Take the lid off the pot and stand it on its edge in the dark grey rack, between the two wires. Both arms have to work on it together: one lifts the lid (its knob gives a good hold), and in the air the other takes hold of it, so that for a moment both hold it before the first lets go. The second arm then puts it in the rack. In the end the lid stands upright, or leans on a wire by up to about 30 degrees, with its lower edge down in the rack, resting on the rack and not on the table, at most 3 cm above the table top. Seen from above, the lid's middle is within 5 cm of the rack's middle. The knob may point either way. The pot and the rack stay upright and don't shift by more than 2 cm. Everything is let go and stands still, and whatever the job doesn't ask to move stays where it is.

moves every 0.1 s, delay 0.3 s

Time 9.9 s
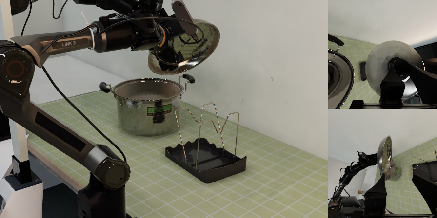C521 R503559524521531593545581463072 L508565571584540464515418445036

R513477508509499504500 L508506489490499498490
R509482507507499503500 L506507491492499499490
R507485505506498502500 L506508492494499500490
R507487504505498501500 L505509493495500501490
R506489503504498501500 L504509493495500501490
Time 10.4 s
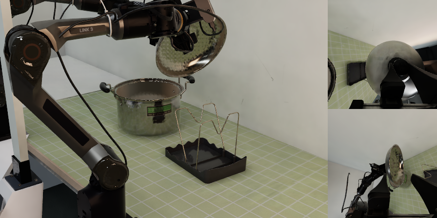C521 R510549527521520596539588473064 L511564567587530461511410457036

R505489503504499500500 L503510493495500501490
R504490503504499501500 L503510493496500501490
R505490503504499501500 L504510493496501501490
R505490503504499500500 L504509493496501501490
R503493502503498500500 L502509494497501501490
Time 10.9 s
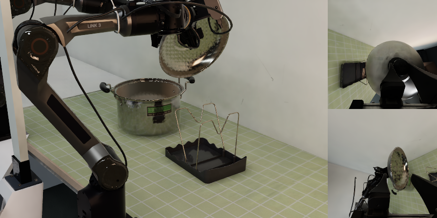C521 R514546528521516596536590477064 L513564565588525461510408462036

R501495502 L501509495498501502490
R499497502 L501510495
R498497502 L500509496
R499497501 L500509496
R499497502 L500508496
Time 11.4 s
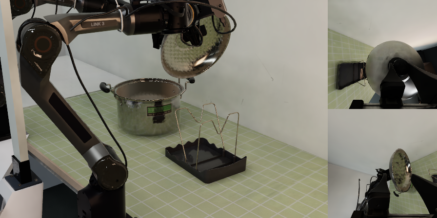C521 R516544529521513597535592480064 L514564564589523461508407465036

R499498501 L500506497
L500503498
hold
hold
hold
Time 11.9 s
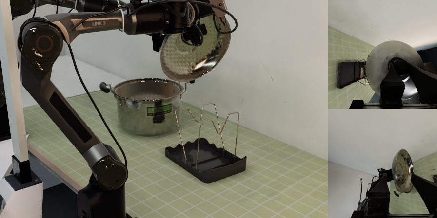C521 R515543529520513597535592481064 L514566564588525460510407465036

R501502507
R501504514501498500500
R503506527503497500500
R506507536504498500500
R507507538
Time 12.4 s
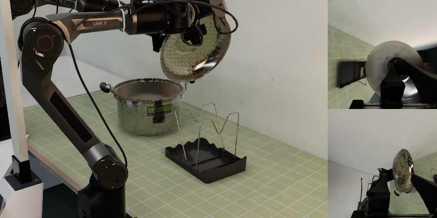C521 R514544531517513598536592482064 L514566563588525460510407465036

R508505534
R507503528
R506501518
R505501515
R504501513
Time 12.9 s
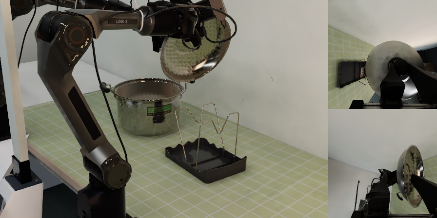C521 R515547544513509599536592487064 L514566563588525460510407465036

R503501513
R503501511
R503501509
R503501509500501500486
R503501509500501500486
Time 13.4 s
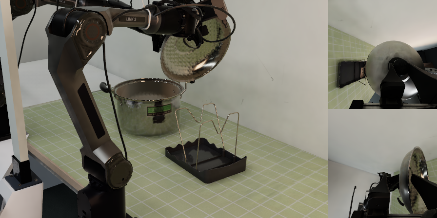C521 R517548550515509598536592486064 L514566563588525460510407465036

R502500509500501499493
R502500506
R501500503500501499460
R501500501500501500460
R501500500500501500464
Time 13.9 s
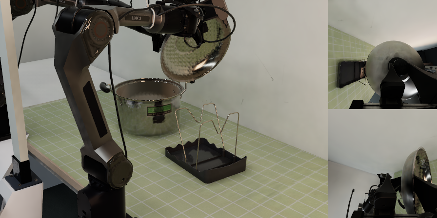C521 R518548554514509599536592486051 L514566563588525460510407465036

R498497500500500500483 L500503500
R496495499501500500488 L499503497
R496495499501500500488 L499503497
R498496499501500500488 L499503498
R498496499 L499502498
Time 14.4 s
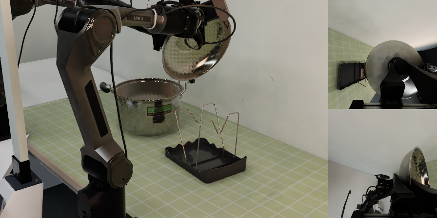C521 R519549555516510598536592485013 L514565564589524461509407464036

R498496499 L499502498
R498496499 L500502498
R498496499 L500502498
R499497500 L500502498
R499497500 L500502499
R499497500 L500502499
R499497500 L500502499
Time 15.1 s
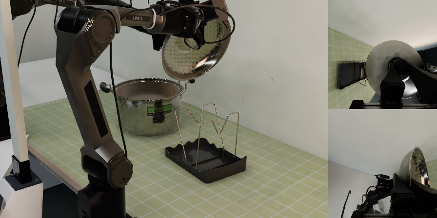C521 R519549555516510598536592485013 L514565564589524461509407464036

R499498500 L500502499
R499498500 L500502499
R499498500 L500502499
R499498500 L500502499
R499498500 L500502499
R499498500
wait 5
L500501499499500500535
L500501499499500500535
L500501500501500500529
R502506501 L501498505505499498509
R502507502 L501498505506499497500
R501507502 L501498505505499497500
R501507501 L501498505505499498500
R504509495494499498490 L495496511503498499500
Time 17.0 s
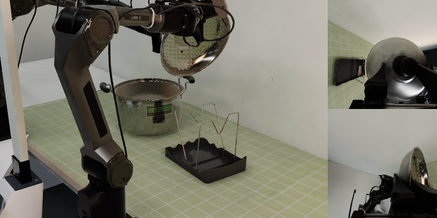C521 R518547554516507598536593487013 L513566562588524458511405470070

R507512489491499497490 L489493517
R511515480486498496490 L481490527503496499500
R516518473483499495490 L476487536504495499500
R515516474484499495490 L478487532503495499500
R514522473485499495490 L480491532505494500500
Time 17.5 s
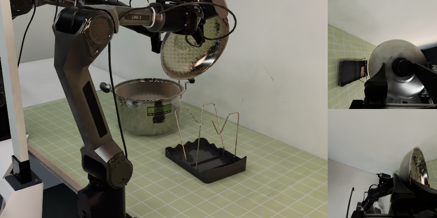C521 R518549553513513598537591483013 L512566565588525459511407465070

R515528472486499495490 L480494534506493501500
R516532471486500495490 L480496535507492501500
R515538475490500496490 L480496536507492501500
R513545479492500498490 L480496536507491501500
R512549482495501498490 L480496536506491502500
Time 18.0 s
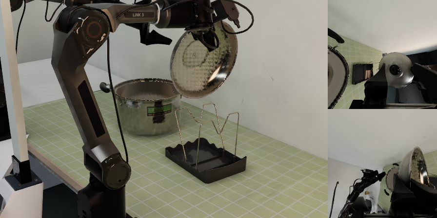C521 R523557541510533594544583466013 L503564580591529470514411457070

R511536488497501499490 L485496526504493501500
R510534490499502500490 L485496525504493501500
R509533492501502501490 L484496524504493501500
R508535492502502502490 L483496524504493501500
R508533493 L484496522504494501500
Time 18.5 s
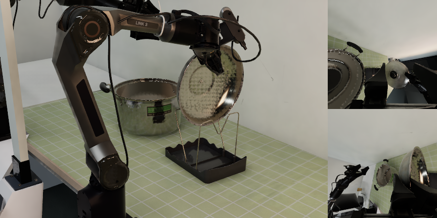C521 R525571535509540591547579461013 L497564591592534480520416451070

R507527494 L487496518503495500500
R505522495 L489496514502495500500
R505519495 L490496512502496500500
R505517495501502501490 L492495511501496500500
R505516495 L492495511501496499500
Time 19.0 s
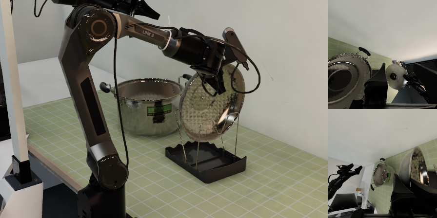C521 R527581534509538592546580462013 L492565598592537488525419447070

R504516495 L493495510500496499500
R503515496 L493495510501496499500
R502515496 L493494511501496499500
R502513496 L494494509501497499500
R502510496 L495494508500497499500
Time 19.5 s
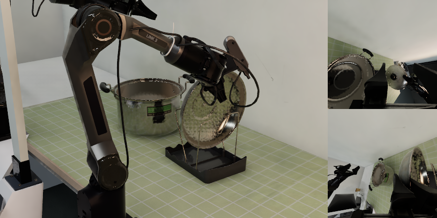C521 R527586533509537592546581463013 L490565601592538491528421445070

R502508496 L496495505
R501507496 L497495504
R501507496 L497495504
R501507496 L497495504
R501505497 L498496503
